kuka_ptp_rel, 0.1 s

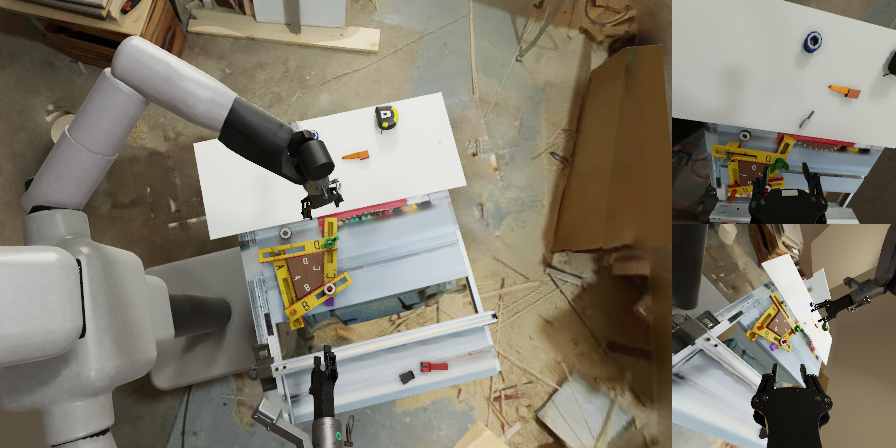R joints 85 77 -93 -97 24 -41 52, 406 -183 179, 14 79 -60, 59 42 69, 41. L joints -115 31 131 -80 119 -36 52, 481 152 115, 4 -20 -98, 98 18 0, 64. Camera 460 -84 1135, 4 18 -98, 97 -23 0

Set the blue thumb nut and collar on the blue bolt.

R: PTP_REL {A1 0.45, A2 -0.43, A3 1.38, A4 -0.36, A5 -5.09, A6 -3.71, A7 -3.33}
L: PTP_REL {A1 0.44, A2 3.29, A3 -0.58, A4 0.78, A5 4.19, A6 1.51, A7 2.84}
L: GRIP(64.4)
